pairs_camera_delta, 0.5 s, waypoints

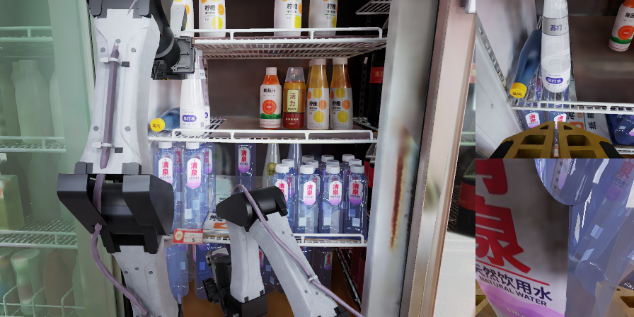R -41 345 954, -15 5 99, 94 -29 16, 59. L -119 -162 628, 3 12 99, 100 1 -4, 0. Camera 651, 0 -97 -22

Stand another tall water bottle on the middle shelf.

R: position x=-21 y=-34 z=-77 rotation rx=+3.4 ry=+0.8 rz=-16.1 grip=-29 | L: position x=+0 y=+0 z=+0 rotation rx=-0.1 ry=-0.1 rz=+0.0
